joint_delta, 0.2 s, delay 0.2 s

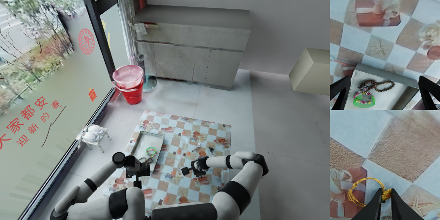R joints -66 45 -101 -100 10 35 -34, 336 -174 10, 0 0 -100, 99 17 0, 13. L joints -24 80 -32 -138 -36 -46 -77, 309 196 148, 2 4 -100, -2 100 4, 89. Camera -87 42 1148, 67 -3 -74, -9 -100 -3

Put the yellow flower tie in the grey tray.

R473518500477508495481496 L500500500500500500500499
